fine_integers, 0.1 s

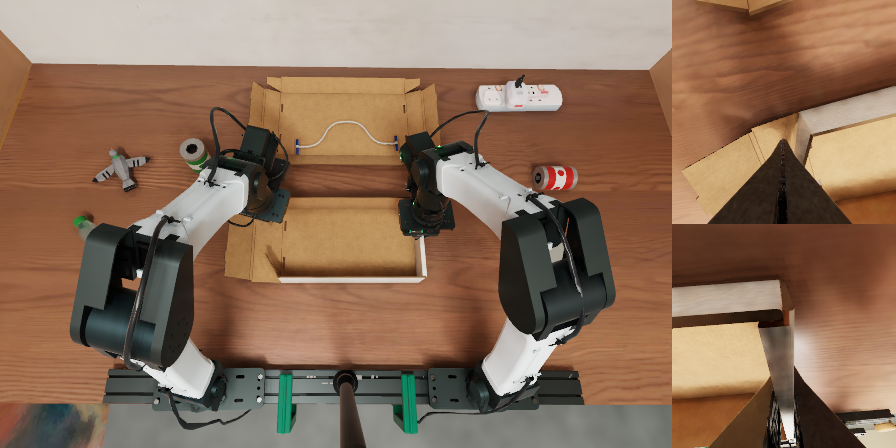R 302 -156 34, -17 -3 -99, 1 -100 3, 9. L 352 162 44, 17 -5 -98, -28 -96 0, 0. Camera 65 30 790, 32 -1 -95, 0 -100 1
30205,-15605,3356,31005,68,-2622,881,35247,16230,4448,30691,-4304,2795,0

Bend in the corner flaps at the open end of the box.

30196,-16452,2329,30541,147,-2885,0,32882,14227,4622,30824,-4088,2996,0
